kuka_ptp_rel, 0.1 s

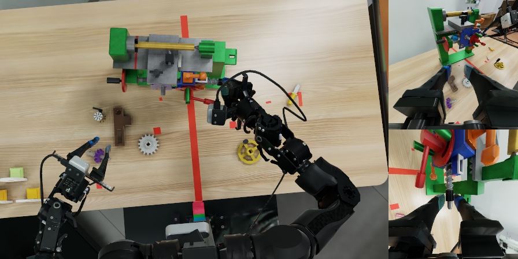R joints 34 44 -55 91 -6 21 -19, 389 -94 183, 69 41 -60, 69 -10 72, 18. L joints 42 -64 -6 99 -43 -25 -22, 264 217 225, 78 -57 -26, -59 -81 0, 28. Camera 175 0 1470, 8 -1 -100, -9 -100 0

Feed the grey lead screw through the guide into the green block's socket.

R: PTP_REL {A1 -1.36, A2 0.11, A3 -0.85, A4 -0.14, A5 -3.42, A6 -3.94, A7 1.23}
R: GRIP(0.0)
L: GRIP(28.4)
